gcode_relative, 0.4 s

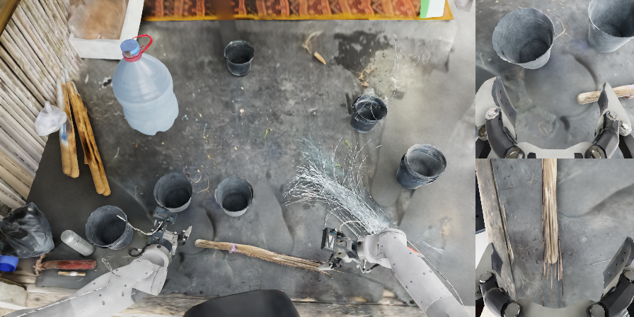R 361 -262 154, 13 74 -66, 96 -25 -10, 125. L 435 226 202, 82 -18 -55, -25 -97 -6, 104. Camera 79 -3 1352, 47 2 -88, 2 -100 -1

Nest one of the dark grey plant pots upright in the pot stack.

T1 G91 G1 X0.0 Y0.0 Z0.0 A0.0 B0.0 C0.0 S126.2
T2 G91 G1 X43.5 Y-9.5 Z-14.6 A3.3 B4.3 C2.8 S87.7
